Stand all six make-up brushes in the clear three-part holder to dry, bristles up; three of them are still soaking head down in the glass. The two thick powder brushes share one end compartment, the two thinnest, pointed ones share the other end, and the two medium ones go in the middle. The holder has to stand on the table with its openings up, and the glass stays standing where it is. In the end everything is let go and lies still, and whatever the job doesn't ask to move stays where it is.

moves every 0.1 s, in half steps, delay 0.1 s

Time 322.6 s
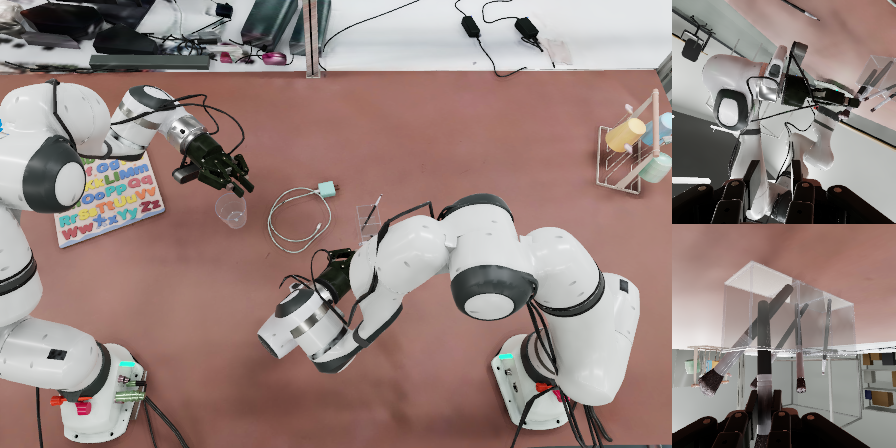C565 R527774356564529571425503566016e562670313 L453739379572511431557547567031e377654341

R487520495
R487520495
R487520495
R487520495
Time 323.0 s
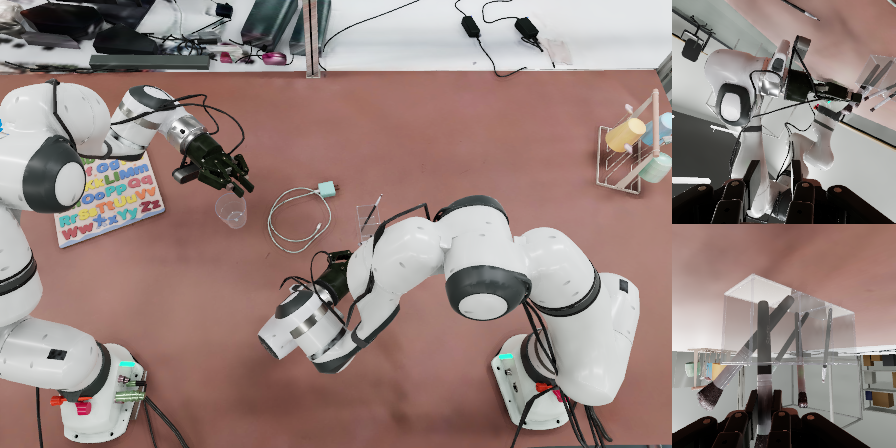C565 R526776356564529571425503566016e561672313 L453739379572511431557547567031e377654341

R489518494
R489516494
R489512494
R488508496
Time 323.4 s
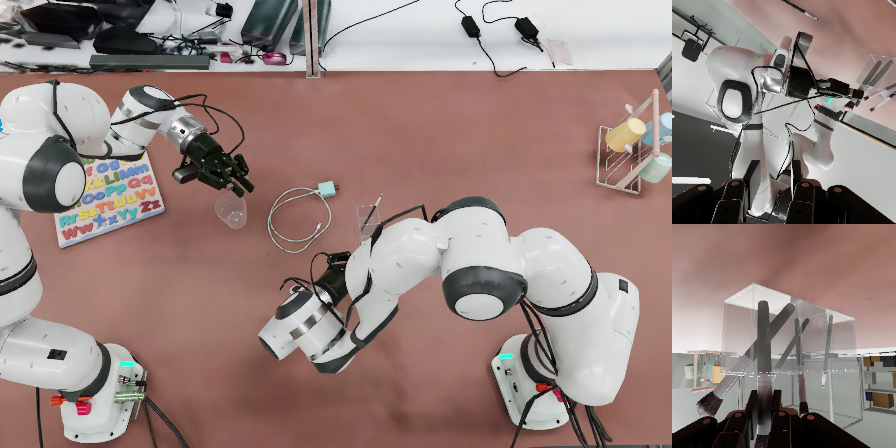C565 R526778356564529571425503566016e560673313 L453739379572511431557547567031e377654341

R488506496
R488506496
R488506496
R489506494
R489506494
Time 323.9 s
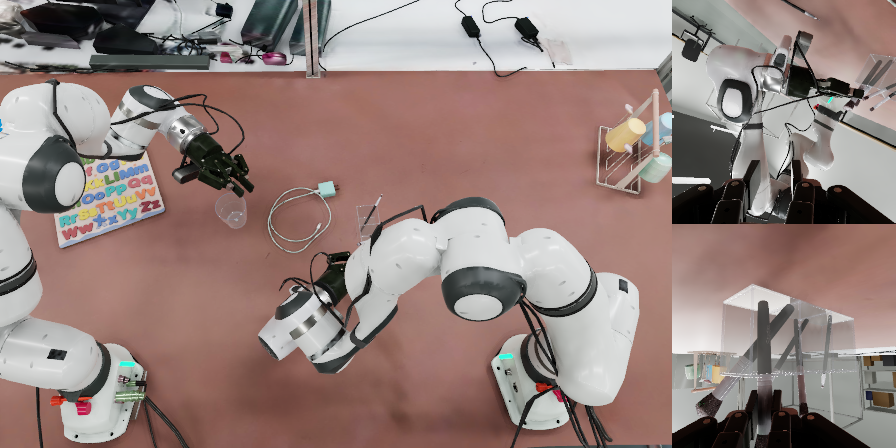C565 R526778356564528572425502566016e560674313 L453739379572511431557547567031e377654341

R494506495
R498506495
R502506496
R504506497
